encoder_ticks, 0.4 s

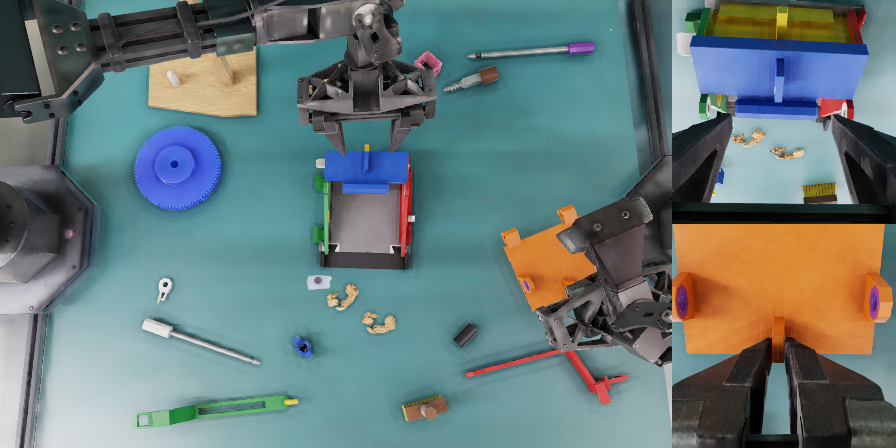R joints 39 -10 53 -19 56 117, -78 -270 60, 30 12 -95, 39 -92 0, 6. L joints 18 32 -15 -17 79 -68, 99 -14 114, -33 -3 -94, 3 -100 2, 54. Camera -156 -7 792, 22 4 -97, 0 -100 -5
2496,1932,2648,1828,2686,3379,6,2258,2417,1874,1853,2947,1271,54

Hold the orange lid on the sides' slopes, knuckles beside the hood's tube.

2461,2058,2500,1771,2758,3404,0,2274,2380,1925,1794,2918,1188,70
